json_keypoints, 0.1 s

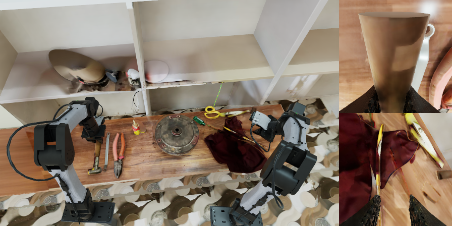R 362 -427 110, 43 32 -84, 85 -46 26, 37. L 308 321 37, -13 -4 -99, 10 -99 3, 24. Camera -128 -43 963, 55 2 -83, 4 -100 -1
{"right": {"points": [309.8, -465.5, 211.1, 337.6, -414.1, 102.5, 385.6, -440.3, 117.2]}, "left": {"points": [323.7, 326.4, 156.0, 310.0, 299.5, 37.8, 305.5, 343.3, 36.6]}}

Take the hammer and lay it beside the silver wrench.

{"right": {"points": [310.6, -502.5, 187.1, 331.8, -436.2, 85.4, 382.3, -458.4, 97.0]}, "left": {"points": [323.0, 330.9, 134.4, 301.3, 318.4, 16.6, 299.1, 338.3, 16.6]}}
